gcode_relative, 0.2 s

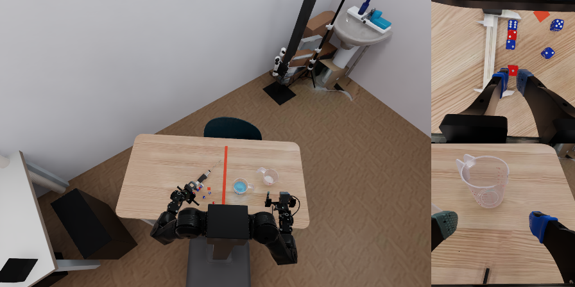R 238 -304 101, 87 3 -49, 3 -100 1, 95. L 223 193 43, 36 -27 -89, -60 -80 0, 13. Camera -121 39 1347, 47 2 -88, 5 -100 0

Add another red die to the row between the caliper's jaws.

T1 G91 G1 X0.0 Y0.0 Z0.0 A0.0 B0.0 C0.0 S95.0
T2 G91 G1 X3.9 Y1.0 Z-6.2 A0.0 B0.2 C-1.6 S8.0
